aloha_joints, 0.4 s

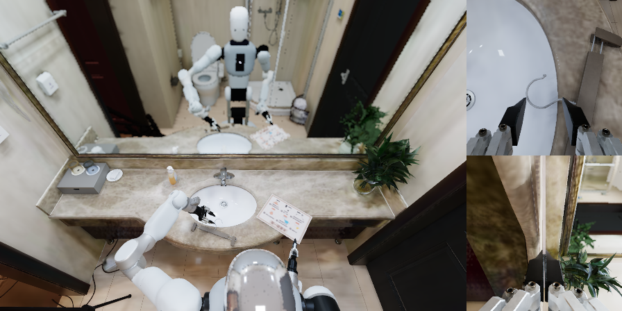R joints -89 75 16 89 -66 -29 37, 404 -310 11, 96 -29 0, 0 1 100, 3. L joints 7 -39 35 -73 -19 4 69, 508 181 53, -2 -63 -78, -100 3 0, 46. Camera -86 67 1302, 67 0 -74, 1 -100 1
[0.121, -0.676, 0.618, -1.269, -0.324, 0.066, 1.210, 0.45, -1.547, 1.304, 0.276, 1.550, -1.156, -0.504, 0.648, 0.03]

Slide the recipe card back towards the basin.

[0.121, -0.676, 0.618, -1.269, -0.324, 0.066, 1.210, 0.45, -1.550, 1.366, 0.286, 1.522, -1.195, -0.493, 0.665, 0.23]
